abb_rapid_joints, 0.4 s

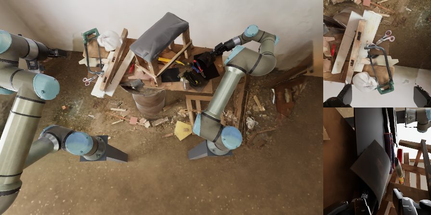R joints 59 -25 45 -48 -49 -71, 691 -449 45, -24 91 -34, -9 33 94, 38. L joints 72 -127 111 -105 -82 -15, 378 458 445, 51 -1 -86, 0 100 -1, 88. Camera -152 -13 1092, 36 -2 -93, -4 -100 1
T_ROB_R: MoveAbsJ [59.4,-24.9,44.7,-47.5,-49.0,-70.6], vmax, fine, tool0;
T_ROB_R: g_MoveTo 37.7;
T_ROB_L: MoveAbsJ [72.1,-126.8,111.2,-104.6,-81.9,-15.4], vmax, fine, tool0;
T_ROB_L: g_MoveTo 87.6;

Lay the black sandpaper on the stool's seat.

T_ROB_R: MoveAbsJ [60.0,-26.0,46.7,-48.7,-48.5,-70.2], vmax, fine, tool0;
T_ROB_R: g_MoveTo 37.4;
